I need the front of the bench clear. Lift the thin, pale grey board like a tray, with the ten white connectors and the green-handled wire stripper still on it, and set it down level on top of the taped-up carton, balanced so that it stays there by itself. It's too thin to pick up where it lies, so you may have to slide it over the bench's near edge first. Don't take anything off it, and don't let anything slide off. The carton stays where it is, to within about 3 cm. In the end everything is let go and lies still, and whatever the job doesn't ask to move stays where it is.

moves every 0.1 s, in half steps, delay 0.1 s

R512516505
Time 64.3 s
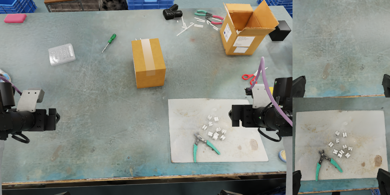C559 R583640320501587549600499499090 L410641317499588548600501501090

R527532509504500502500
R549562517506498502500
R563576525512496503500
R574588538518492503495
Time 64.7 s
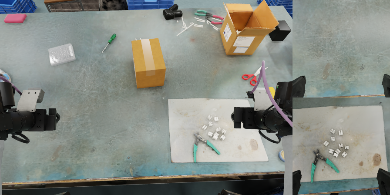C559 R590651320502588547600500495090 L410641317499588548600501501090

R581594548524490503495
R587598555528488502494
R592602563528486502500
R594602567530484500495
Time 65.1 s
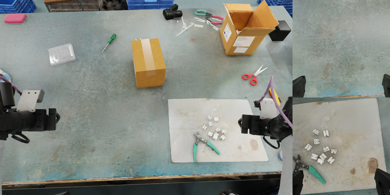C559 R603667323500586550600504493083 L410641317499588548600501501090

R594598567532484498500
R586594563532486498500
R579590560530486498500
R565582554526488497500
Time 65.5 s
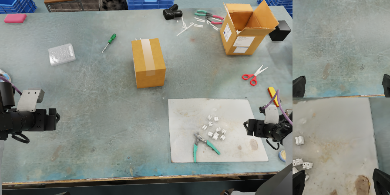C559 R620690330497582557600507495080 L410641317499588548600501501090

R555576547522488497500
R538564538518490497500
R530556532514492497500
R517542525512492497500
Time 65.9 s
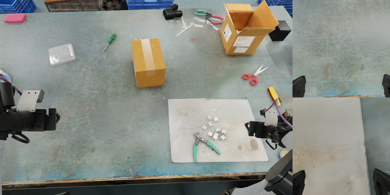C559 R628702335496579561600506497080 L410641317499588548600501501090

R511536519510494499500
R505522512508494502500
R498512506506496504500
R492506502504496504500
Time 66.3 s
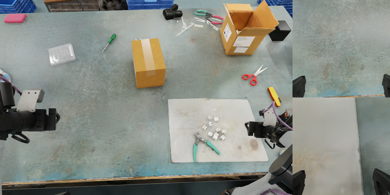C559 R631707337498577564600504499080 L410641317499588548600501501090

R490506503504496506500
R488506501502496506500
R488508499502496506500
R488510497500496506500
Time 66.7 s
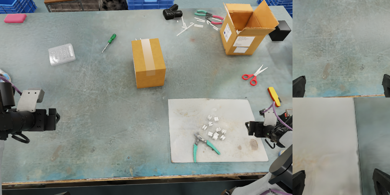C559 R631706338498576565600504499080 L410641317499588548600501501090

R492508496500496506500
R496506498
hold
hold
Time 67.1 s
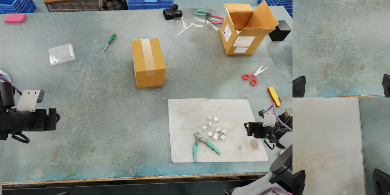C559 R630708338495576565600506501080 L410641317499588548600501501090

hold
hold
R508510500
R516520499
R516530501
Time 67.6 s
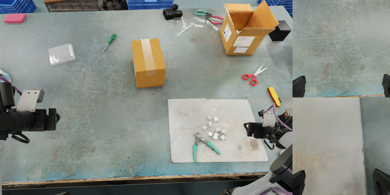C559 R630709337494576565600507501080 L410641317499588548600501501090

R516526505
R512516507502500494500
R508520504500502496500
R504524496496502498500
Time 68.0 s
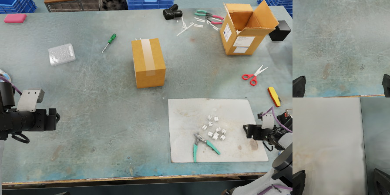C559 R631713337493576565600507502080 L410641317499588548600501501090

R499530488492504500500
R491536482488504505500
R483544477484504507500
R473544475485502513500
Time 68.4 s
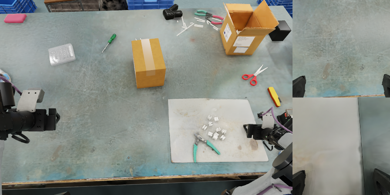C559 R632713338494575566600506502080 L410641317499588548600501501090

R460548472483500517500
R452550469481498521500
R444550467481498525500
R432550466481498525500
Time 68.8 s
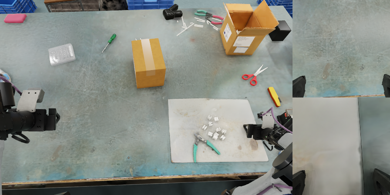C559 R632713338494575566600506503080 L410641317499588548600501501090

R422550462481498525500
R412550461479498525500
R404550459477500527500
R395548456475500527500
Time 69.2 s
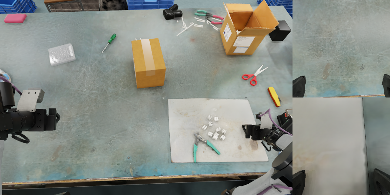C559 R630713338494573568600504504080 L410641317499588548600501501090

R391548452473502528500
R385548450473502528500
R383548448473502526500
R383548446473504524500
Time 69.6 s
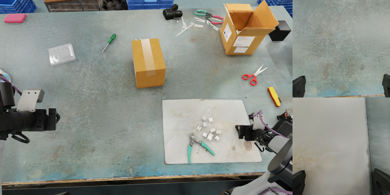C559 R619713337492573568600505507080 L410641317499588548600501501090

R381548445471504524500
R381548445471506524500
R385548442471506522500
R389548442471506520500
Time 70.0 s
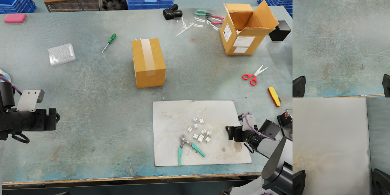C559 R606713336490573568599505509080 L410641317499588548600501501090

R391546440471508520500
R394546440471508520500
R396546440471508518500
R400546439471508518500
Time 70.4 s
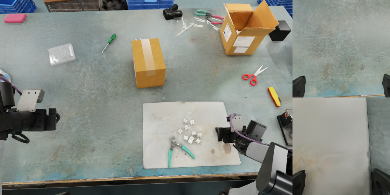C559 R594713335489573568599506510080 L410641317499588548600501501090

R402546439471508516500
R411546441473508514500
R421544440473510514500
R445544443473510514500
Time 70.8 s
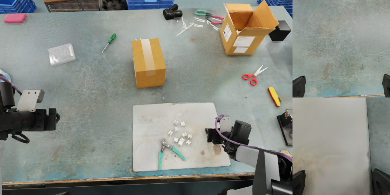C559 R580713334488573568599506511080 L410641317499588548600501501090

R467544444473510514500
R479544447473508512500
R481546445473506512500
R481546445472506510500
